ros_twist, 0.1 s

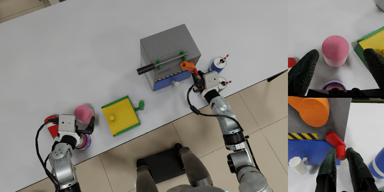R 413 -219 104, 95 4 -31, 5 -100 1, 16. L 387 249 117, 71 -33 -62, -41 -91 1, 74. Camera 175 81 869, 28 -10 -96, -33 -94 0

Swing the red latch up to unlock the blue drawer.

right_twist: {linear: {x: -0.003, y: -0.015, z: 0.053}, angular: {x: 0.00, y: 0.00, z: 0.00}}
right_gripper: {position: 0.000}
left_twist: {linear: {x: 0.000, y: 0.000, z: 0.000}, angular: {x: 0.00, y: 0.00, z: 0.00}}
left_gripper: {position: 0.074}
